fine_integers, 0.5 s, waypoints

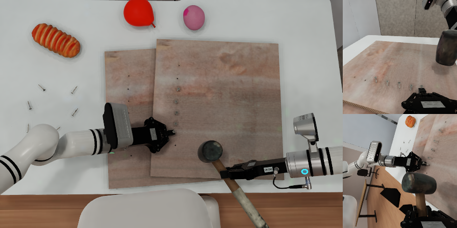R 172 -166 121, -9 89 -45, 30 -41 -86, 24. L 279 -38 48, 17 -84 -52, -98 -20 1, 1. Camera 144 -11 881, 22 -3 -98, -2 -100 3
17159,-16585,12111,-20061,-3642,-970,2410,27940,-3769,4812,17862,-14537,9940,128

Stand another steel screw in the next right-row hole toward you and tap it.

17170,-16567,12114,-20054,-3636,-964,0,27852,-3979,4874,17808,-14506,9949,0
